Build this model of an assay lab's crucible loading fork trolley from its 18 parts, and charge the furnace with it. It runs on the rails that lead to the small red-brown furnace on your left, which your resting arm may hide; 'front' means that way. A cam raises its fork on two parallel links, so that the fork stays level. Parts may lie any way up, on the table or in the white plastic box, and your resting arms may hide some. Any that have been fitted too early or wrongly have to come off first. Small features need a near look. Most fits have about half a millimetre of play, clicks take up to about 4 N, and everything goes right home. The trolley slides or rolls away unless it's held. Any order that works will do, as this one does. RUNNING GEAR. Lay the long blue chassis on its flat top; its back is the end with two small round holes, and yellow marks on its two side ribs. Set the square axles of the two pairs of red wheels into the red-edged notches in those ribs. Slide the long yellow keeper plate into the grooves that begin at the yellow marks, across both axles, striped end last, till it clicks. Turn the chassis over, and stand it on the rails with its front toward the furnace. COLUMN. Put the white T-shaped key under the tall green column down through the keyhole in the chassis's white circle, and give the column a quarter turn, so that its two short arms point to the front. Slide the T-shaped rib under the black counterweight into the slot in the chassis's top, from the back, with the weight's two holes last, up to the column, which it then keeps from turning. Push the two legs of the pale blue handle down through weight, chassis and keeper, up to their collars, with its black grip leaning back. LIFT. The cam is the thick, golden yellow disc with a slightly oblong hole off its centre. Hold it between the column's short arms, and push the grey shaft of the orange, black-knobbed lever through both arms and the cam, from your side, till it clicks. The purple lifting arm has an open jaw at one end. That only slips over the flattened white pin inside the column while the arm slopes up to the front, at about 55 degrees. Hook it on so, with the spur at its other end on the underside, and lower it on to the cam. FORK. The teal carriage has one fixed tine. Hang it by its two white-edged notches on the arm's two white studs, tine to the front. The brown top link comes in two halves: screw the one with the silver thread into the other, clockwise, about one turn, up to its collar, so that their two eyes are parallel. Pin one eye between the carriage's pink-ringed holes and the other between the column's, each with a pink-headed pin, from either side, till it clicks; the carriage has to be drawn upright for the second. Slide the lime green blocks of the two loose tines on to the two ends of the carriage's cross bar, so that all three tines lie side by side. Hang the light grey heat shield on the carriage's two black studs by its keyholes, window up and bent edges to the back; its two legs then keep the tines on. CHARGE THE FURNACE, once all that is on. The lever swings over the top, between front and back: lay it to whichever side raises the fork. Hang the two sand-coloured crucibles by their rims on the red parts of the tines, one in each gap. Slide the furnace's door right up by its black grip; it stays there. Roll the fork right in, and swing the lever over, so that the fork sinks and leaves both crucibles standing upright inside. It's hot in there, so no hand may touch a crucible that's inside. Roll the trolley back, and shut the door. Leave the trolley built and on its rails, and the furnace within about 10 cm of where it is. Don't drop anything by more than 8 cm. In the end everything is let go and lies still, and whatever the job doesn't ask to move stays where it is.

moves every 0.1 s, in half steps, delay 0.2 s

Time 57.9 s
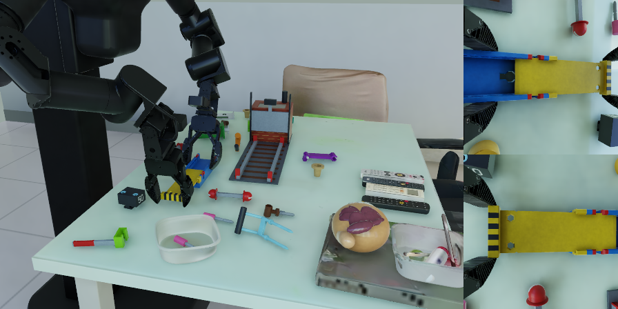C522 R460639503506596526597501475068e391536453 L474638557488587452403500524068e467541659

R499500481
R499500481
R500500483
R500500483
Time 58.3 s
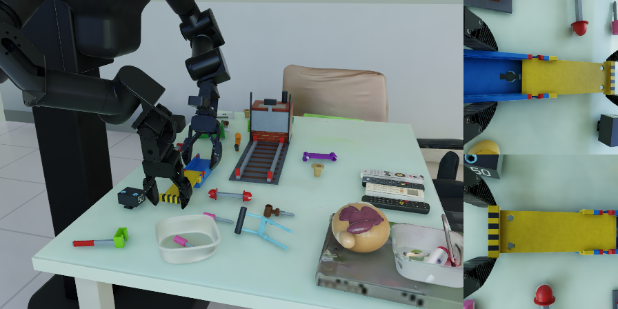C522 R460639500506596526597501475068e390535452 L474638557488587452403500524068e467541659

R499500481
R500500483
R500500483
R499500481
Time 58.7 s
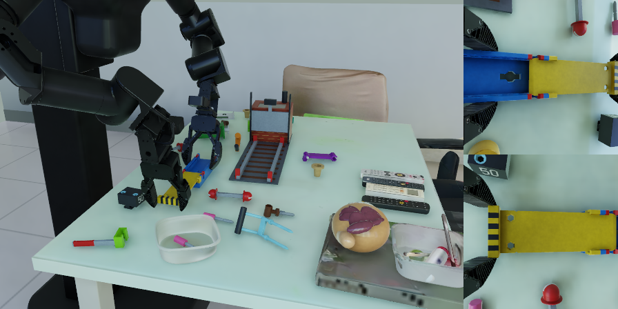C522 R459639498506596526597501475068e390533450 L474638557488587452403500524068e467541659

R499498481
R500498483
R500500483
R500500483
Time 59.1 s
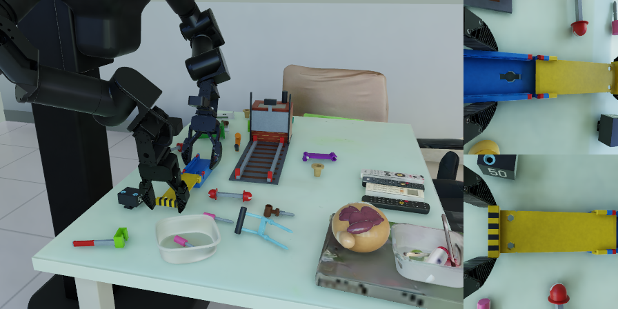C522 R458639495506596526597501475068e389532449 L474638557488587452403500524068e467541659

R499500481
R499500481
R498500484
R498500484
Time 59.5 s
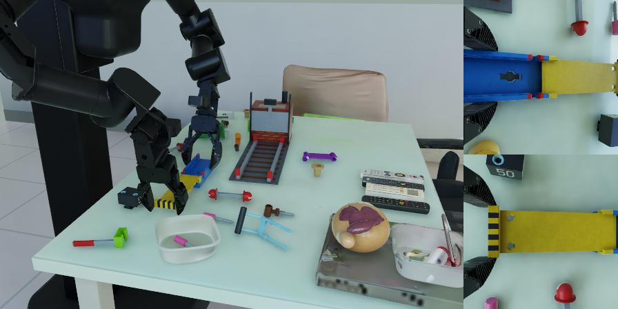C522 R458639492506596526597501475068e389530448 L474638557488587452403500524068e467541659

R498500484
R498500484
R498498484
R499498481
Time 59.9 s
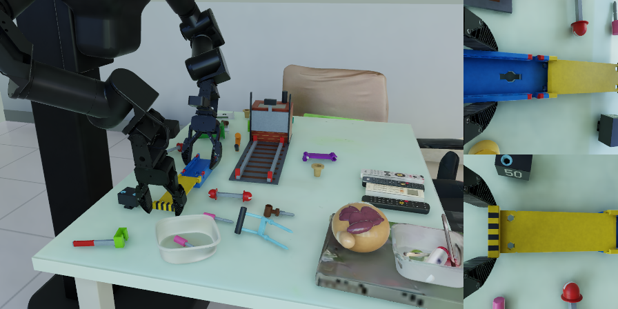C522 R457639490506596526597501475068e388528447 L474638557488587452403500524068e467541659

R498500484
R497500486
R497500486
R497500486
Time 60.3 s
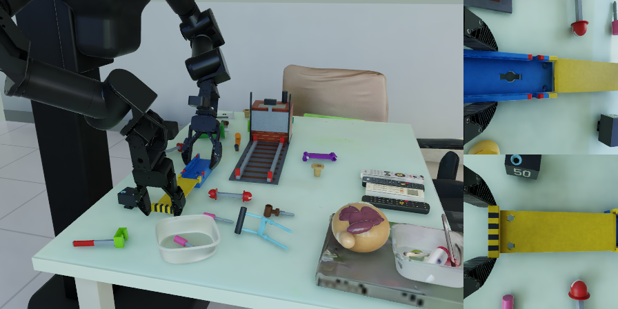C522 R457639487506596526597500475068e388527446 L474638557488587452403500524068e467541659

R496500484
R494500485
R497500486
R497500493
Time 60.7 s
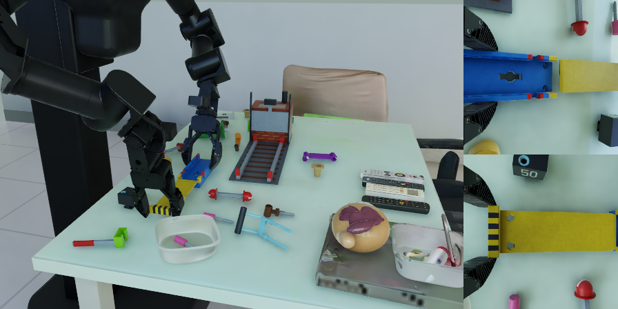C522 R456639484506596526597500475068e388525445 L474638557488587452403500524068e467541659

hold
hold
hold
hold
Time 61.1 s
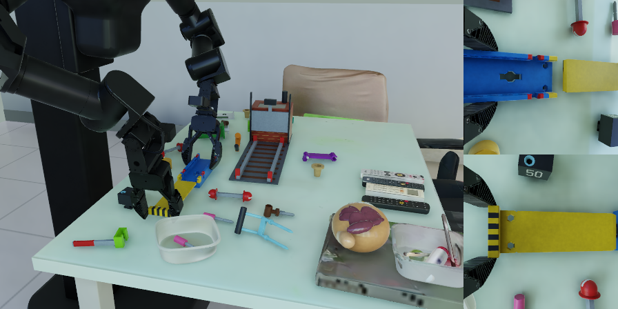C522 R456639483506596526597500475068e388525445 L474638557488587452403500524068e467541659

R500506500498498501490
R500512500496500501490
R499514503494502502490
R499514503494500500490
R500510504
R501506504
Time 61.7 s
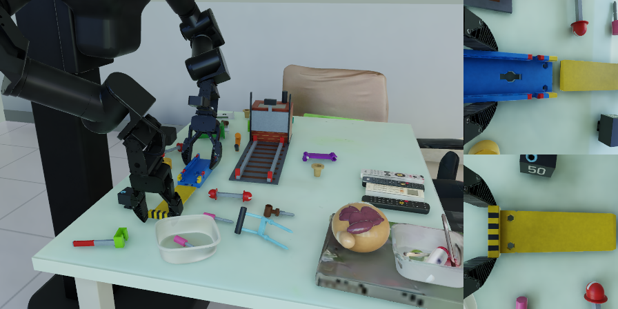C522 R456641482506597521597500475068e388527446 L474638557488587452403500524068e467541659

R503504501
R503506501
R500500500
hold
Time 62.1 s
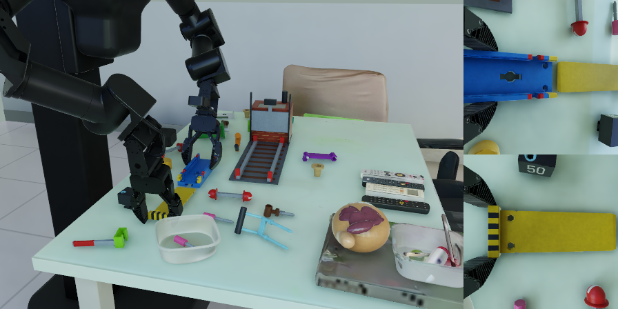C522 R455642483505598522597500475068e388527446 L474638557488587452403500524068e467541659

R500498500
hold
hold
hold
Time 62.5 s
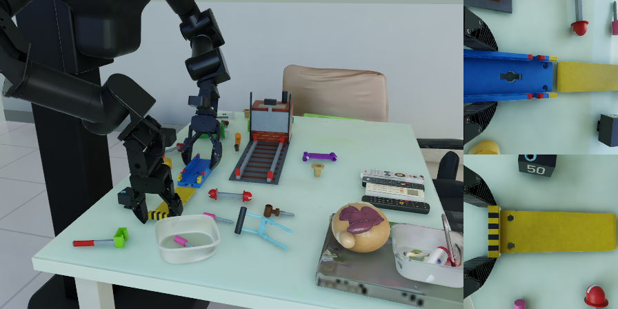C522 R455642483506598521597500475068e388527446 L474638557488587452403500524068e467541659

R501500502500500500516 L500500500500500500516
R500500500500500500516 L500500500500500500516
R500500500500500500514 L500500500500500500514
R500500500500500500507 L502500499499500498507
hold
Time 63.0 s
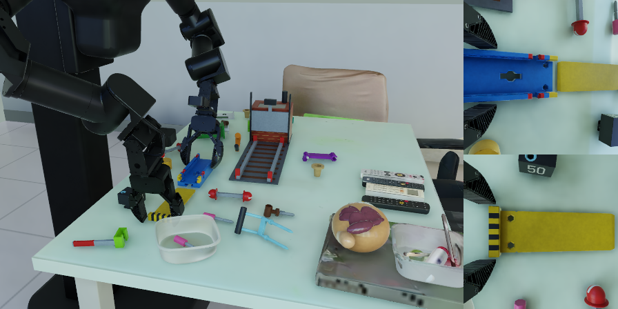C522 R455642483506598521597500475081e388527446 L474638557487587452403499524082e467541659

hold
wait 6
R498472494 L503474512
R497446488 L506450526
R509448494498490501500 L502442538497504497500
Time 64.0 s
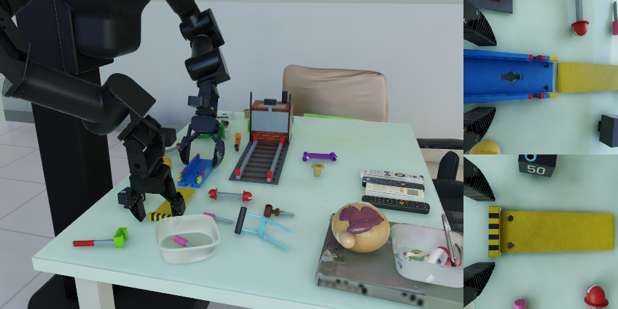C522 R455641483506598521597500475083e388527446 L474637558488587452403500524084e467540660

R516464507496480501500 L490442541496510495500
R520474511497480499500 L484450541498510494500
R521484515497478499460 L472462542494514491460
R524492516496474500460 L460474551491520489460
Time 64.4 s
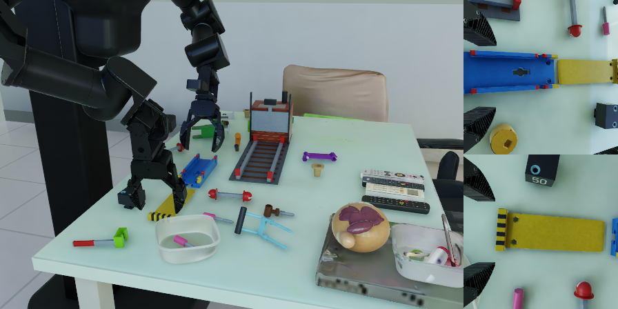C522 R457632482503598520599500483083e389523443 L474627565488586451404503528084e467531669

R525494520496476500460 L457482554494520490460
R525496518496478501472 L458490556494518490474
R525498520496474501485 L456494557493520488486
R525500518496478500493 L457500554496518491493
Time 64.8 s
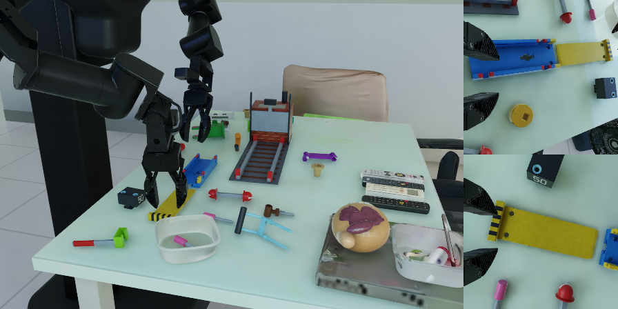C522 R461630486499599517600501502038e394526444 L467620576490584446410515541038e465518679

R525500518496478500500 L457502554496518491500
R525498520496474501500 L457504558493520488500
R525498518496476501500 L460508557496518491500
R529498518496474500500 L460514557496518491500
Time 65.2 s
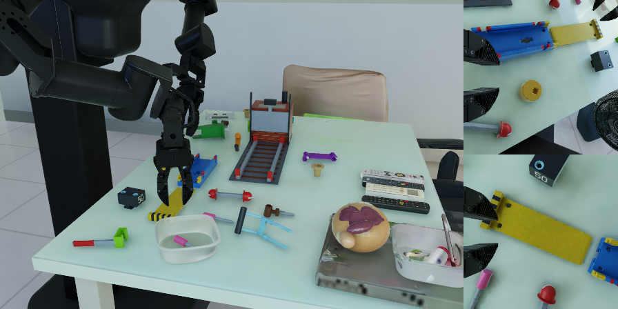C522 R466630490496599513598501520031e399530446 L458620586490582443419526553031e462509684

R531498522494470500500 L460516557493520488500
R524498516496480500500 L469516547498512494500
R525498518496478500500 L477522535499508496500
R527500519492468501500 L479530532496512491500
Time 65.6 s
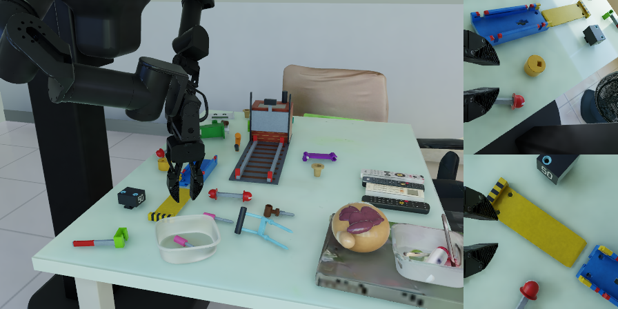C522 R471629493494599509593502537032e406534449 L451622596488580442428533561031e460504686

R537498528494464500500 L474534536497512493500
R538496525494464500500 L479526528499508496500
R539496523494464500500 L491516515
R538496525492464501500 L495506504
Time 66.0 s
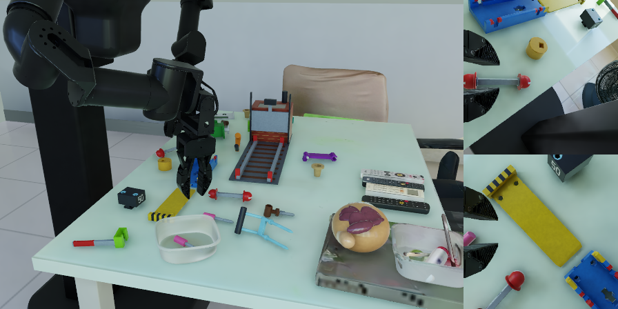C522 R476629497492600503583505555032e413537451 L448627602488579440434539565031e460504686

R538498524492466501500
R538498525494464500500
R537496522492464501500
R538496524492464501500
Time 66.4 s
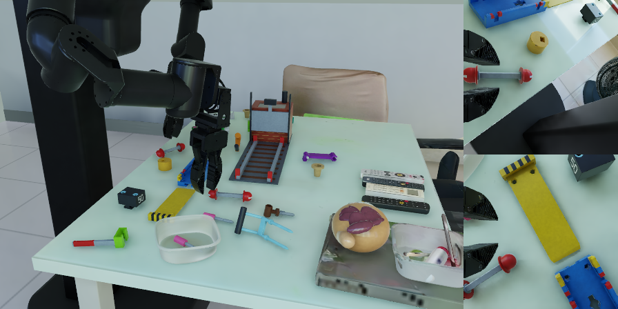C522 R484629503491600496564509577032e425539457 L447628603488580441435539565031e459504686

R538496525491464499500
R537496522491466499500
R523498514496480500500
R521498509496482500500
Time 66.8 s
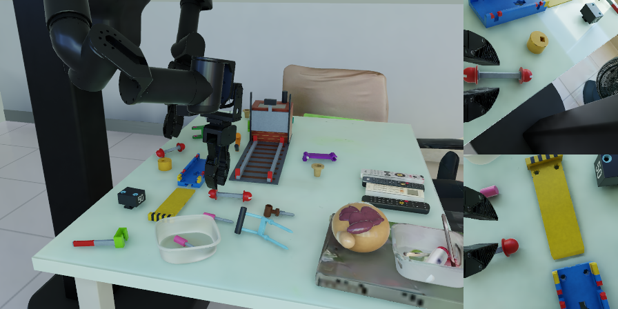C522 R491628509493599488542513590032e436539462 L447628603488580441435539565031e459504686

R521500509494480502500e540486514
R520498513496482501500e538486515
R518496508496484500500
R515498509496486500500
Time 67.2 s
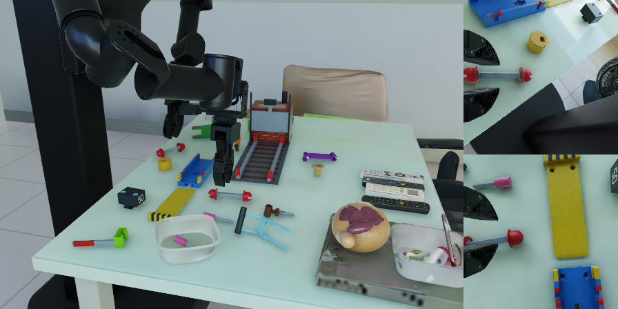C522 R495628511494599485531516594031e442538465 L447628603488580441435539565031e459504686

R515498509497488499500
R513500506497488499500
R513500506497488499500
R514498507496488501500
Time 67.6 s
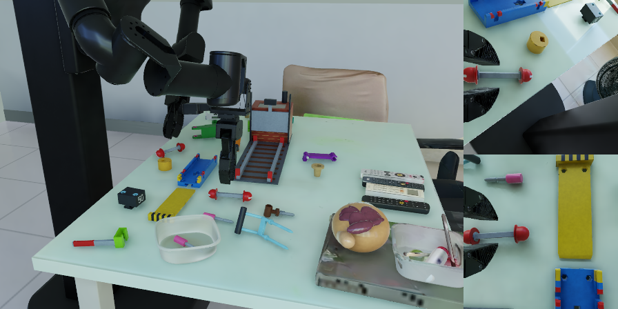C522 R497627513496598483522518596031e447537468 L447628603488580441435539565031e459504686

R509498505498492501500
R504500500
hold
hold
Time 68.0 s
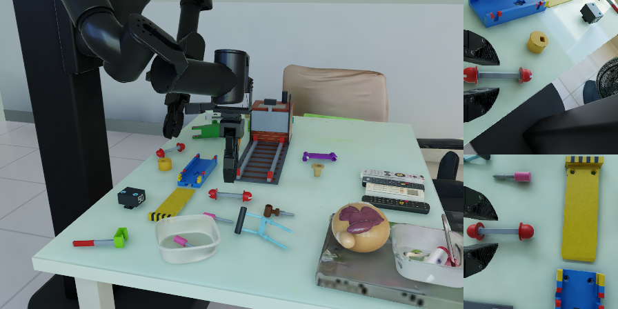C522 R499627514496598482517518597031e449536469 L447628603488580441435539565031e459504686

hold
L500476500499498492500
L499450503498494486500
L491456506498492479500
L490476506498490475500
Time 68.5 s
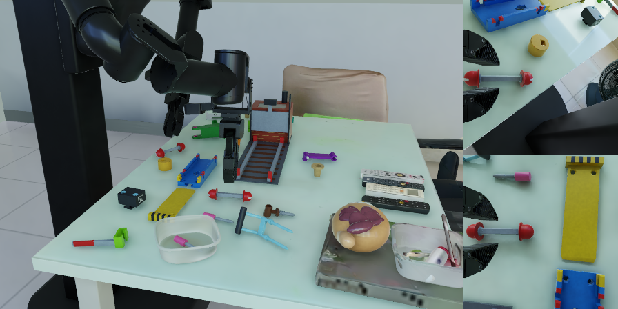C522 R499627514496598482516519597031e449536469 L447623603494580440436543564031e459502687

L483494507499490477500
L485504506498490479500
L487516501498492486500
L491524504501496491500
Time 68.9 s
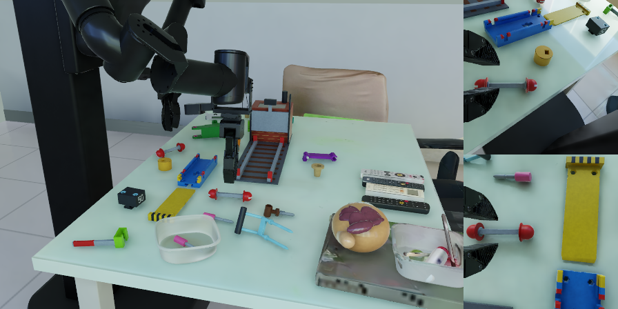C522 R499627514496598482516519597031e449536469 L447621604514578439442557558031e457501687

L497522503500498494500
L497518503500498496500
L499516503500498496500
L498514501
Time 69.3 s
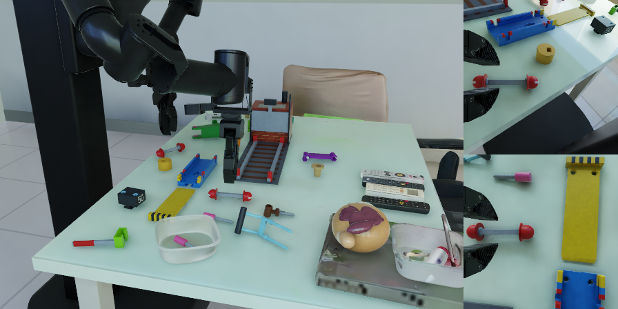C522 R499627514496598482516519597031e449536469 L446625604519577439443560557031e455506687

L499514503501498497500
L501514502500498496500
L498512501
L499508503
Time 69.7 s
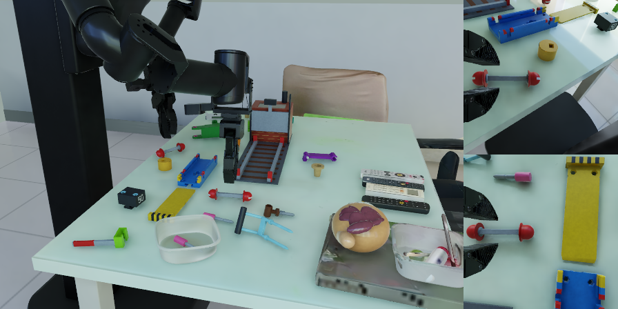C522 R499627514496598482516519597031e449536469 L446628604522576439444561556031e454509686

hold
hold
hold
hold
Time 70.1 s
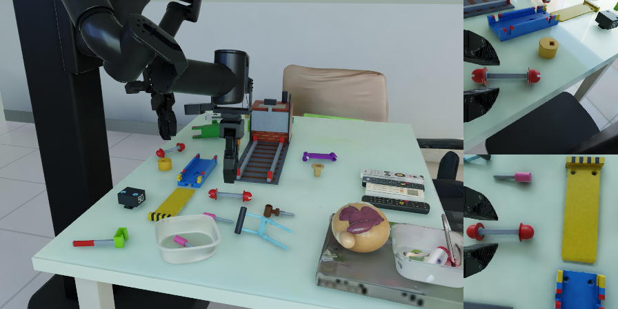C522 R499627514496598482516519597031e449536470 L446629605522576439445561556031e453511685

R503516497496500500500 L504512490
R504530494 L509524479
R502530499496502501500 L513522478
R499526498 L513518484
R499522503 L510516487
R497520499 L510514487499500498500
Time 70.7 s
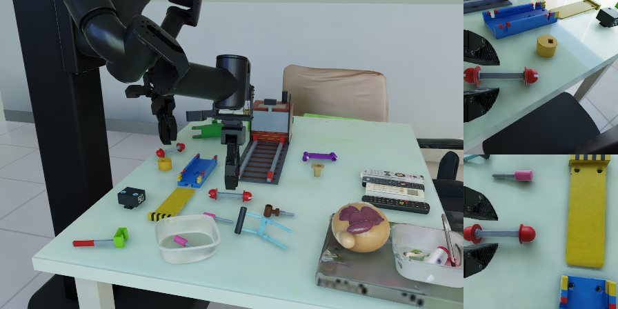C522 R500632512496598479517522596031e450537472 L446633601522576439444561556031e453515684

R498516501 L509512490
R496510501 L509508494
R497510503 L508508493
R496514501 L507510491
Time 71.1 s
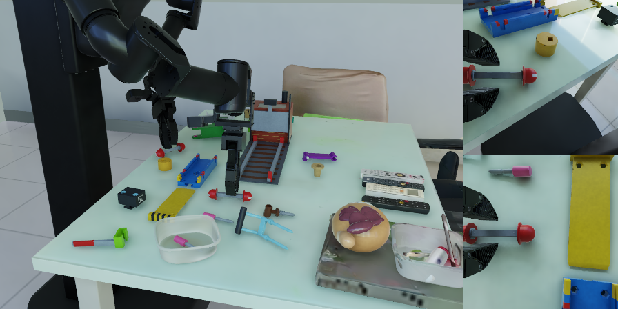C522 R500636511496598478517522596031e450538473 L447635599523576439445562556031e452518683

R496516501 L509512490
R497510503500498500468 L509508496499500498469
R497504503500498500468 L506502500499500498469
R498502505500500500477 L504500500500500500479
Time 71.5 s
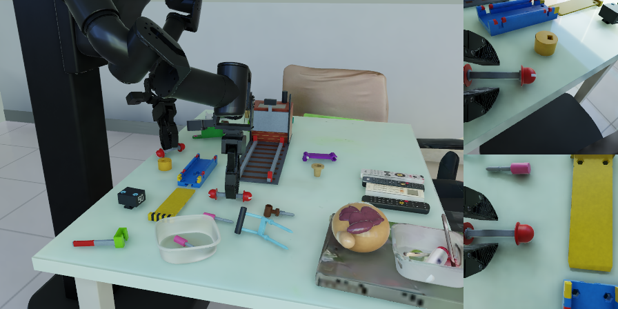C522 R500638511496598478517522596023e451538474 L448637598523576439445562556022e452520682

R498500505500500500489 L504500499500500500491
R498500505500500500489 L504500499502500499491
R498500505500500500489 L504500500502500499491
R497500503 L504500500
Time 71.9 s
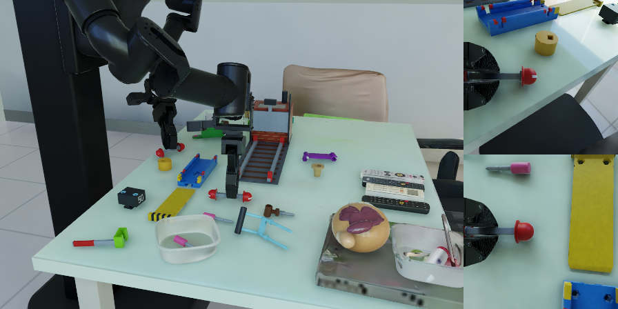C522 R500638511497597478517522596011e450538474 L448637598523576439445562556010e452520682

hold
hold
hold
hold
